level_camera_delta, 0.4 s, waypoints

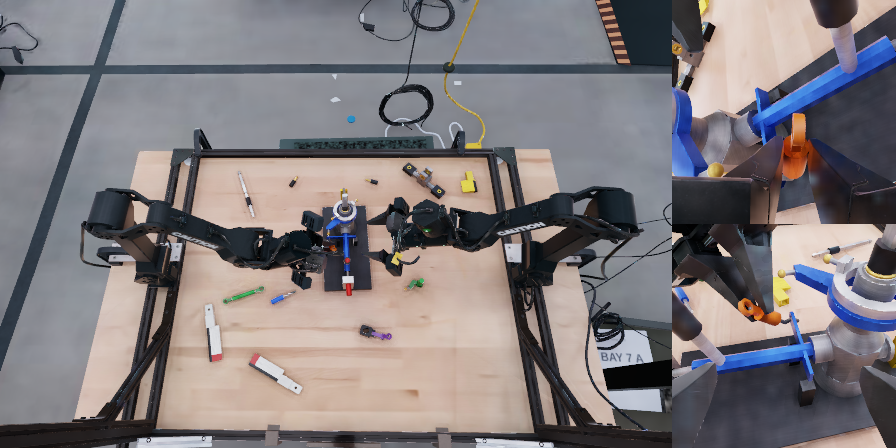R 63 915 366, -87 48 14, 18 2 98, 78. L -35 942 354, 70 63 35, -21 64 -74, 13. Camera 1023, -2 92 40, 100 2 0

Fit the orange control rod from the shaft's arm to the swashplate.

R500500500500500500501 L497494508475494482487
